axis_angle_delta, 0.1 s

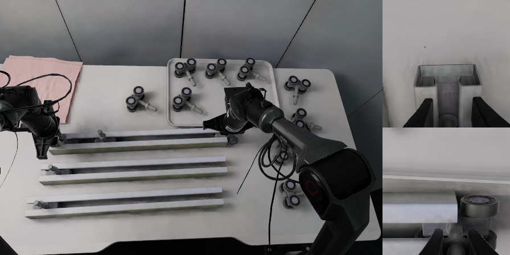R 376 -166 69, 14 -1 -99, 6 -100 2, 18. L 354 335 54, 0 0 -100, 100 5 0, 30. Camera 28 22 843, 42 -9 -90, -3 -100 9

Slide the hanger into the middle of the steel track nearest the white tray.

right position: 0.0 1.4 0.0; rotation: 0.67 -0.53 -0.52 0.8; gripper: 1.5
left position: -0.6 0.0 -1.4; rotation: -0.06 0.95 -0.31 1.6; gripper: 3.0
